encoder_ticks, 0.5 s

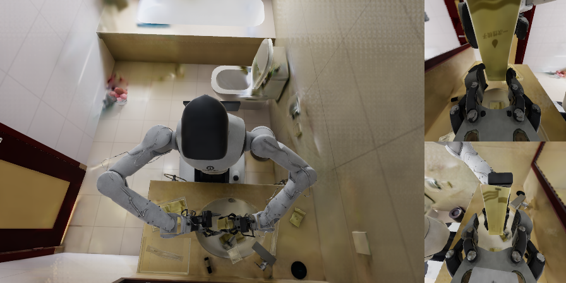R joints 12 -45 -19 -105 -15 -32 -3, 363 57 304, -7 96 -26, 100 8 4, 76. L joints 44 -37 -18 -92 57 -38 43, 365 63 231, 10 -98 14, -99 -11 -3, 42. Camera 387 19 1372, -39 -1 -92, -3 100 0
2189,1534,1827,850,1879,1684,2013,76,2546,1631,1841,1005,2691,1616,2543,42

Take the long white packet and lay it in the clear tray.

2169,1508,1840,855,1878,1710,2019,36,2546,1631,1841,1005,2691,1616,2543,33
